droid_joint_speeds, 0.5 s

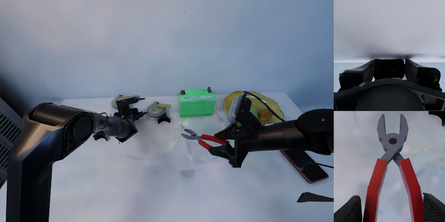R joints 12 73 -36 62 38 -92, 254 -108 159, 34 63 -70, 87 -49 -2, 47. L joints -19 131 -67 -50 -40 25, 530 221 16, 85 22 -48, -24 97 1, 54. Camera 12 24 548, 70 1 -72, -2 -100 -4

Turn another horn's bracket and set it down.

[0.00, 0.00, 0.00, 0.00, 0.00, 0.00, 0.56, -0.04, -0.14, 0.07, -0.11, 0.02, 0.09, 0.15]
